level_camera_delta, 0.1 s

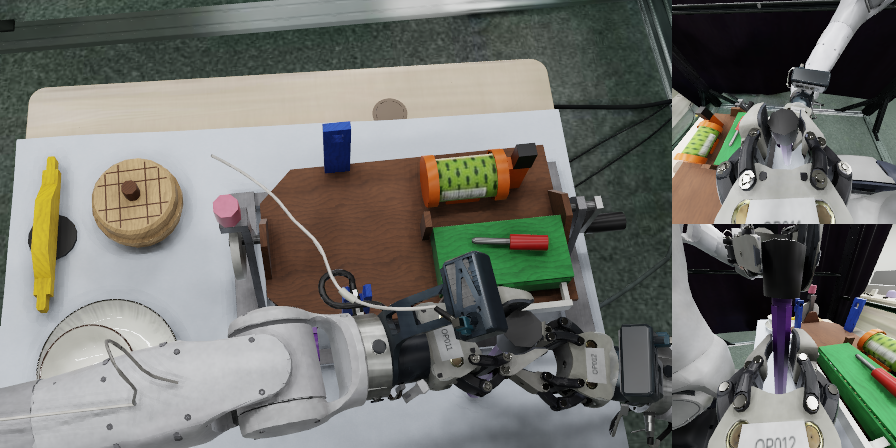R 176 805 179, -97 -20 12, 12 0 99, 23. L 183 717 183, 97 17 20, 20 0 -98, 39. Camera 1014, 0 93 37, 100 0 0

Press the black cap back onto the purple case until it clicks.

R500500500500500500477 L500510500499500500461
